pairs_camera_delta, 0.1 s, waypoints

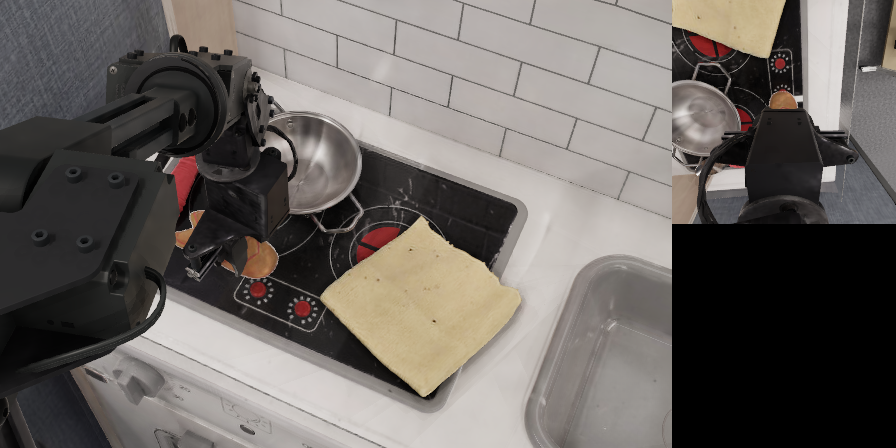R -67 15 642, -1 58 82, -50 70 -51, 18. Camera 598, 0 -55 -83

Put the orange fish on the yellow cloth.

position x=+1 y=-4 z=-2 rotation rx=+1.3 ry=+0.1 rz=+0.0 grip=-18
